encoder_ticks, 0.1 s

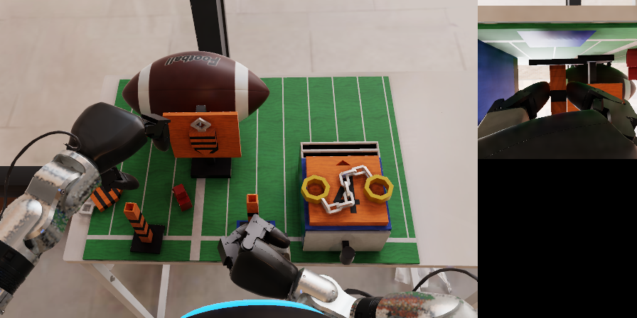R joints -37 -27 98 23 -103 56 -15, 300 0 61, 93 0 -36, 1 100 2, 15, tips -12 75 126, -12 98 125, -48 44 59. L joints -44 68 -45 -3 12 0 -6, 352 145 184, 12 -22 -97, 74 -62 24, 51, tips 12 56 125, 13 116 133, 47 44 55. Camera 3 -6 757, 52 3 -85, -3 -100 -5
1623,1744,3169,2315,875,2683,1878,15,-12,75,126,-12,98,125,-48,44,59,1544,2818,1540,2010,2185,2052,1976,51,12,56,125,13,116,133,47,44,55

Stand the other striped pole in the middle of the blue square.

1642,1773,3154,2375,907,2687,1826,0,-12,75,126,-12,98,125,-48,44,59,1544,2818,1540,2010,2185,2052,1976,58,12,57,125,13,116,133,47,44,55
